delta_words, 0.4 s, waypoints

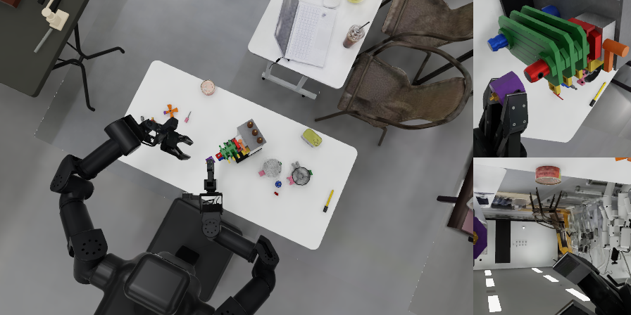R -116 1191 91, -2 -1 100, -1 -100 -1, 33. L -203 1147 141, 76 56 -33, -6 -44 -89, 68. Camera 1383, 0 100 10, 100 0 0

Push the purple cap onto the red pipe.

R right 4 away 4 cw 1 close 11 L right 0 tipaway 0 open 1
